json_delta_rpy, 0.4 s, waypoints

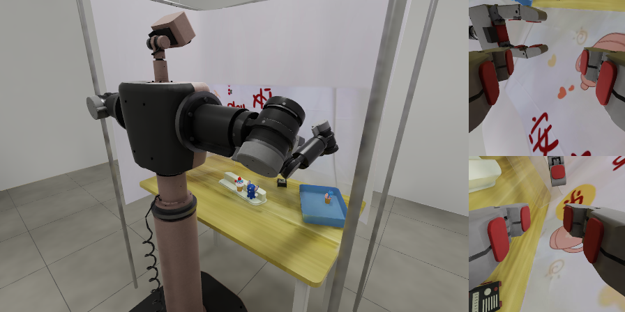R 562 -11 161, 28 90 -33, 58 12 81, 55. L 526 90 197, 59 -80 -12, 67 57 -46, 105. Camera -414 -637 572, 72 61 -34, 64 -76 0

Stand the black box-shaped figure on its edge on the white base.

{"right": {"position": {"x": 2.9, "y": -49.9, "z": -30.0}, "rotation": {"roll": -29.3, "pitch": -12.6, "yaw": 22.3}, "grip": 0.72}, "left": {"position": {"x": 0.4, "y": 0.6, "z": 0.8}, "rotation": {"roll": 0.2, "pitch": 0.0, "yaw": 0.0}, "grip": 1.00}}
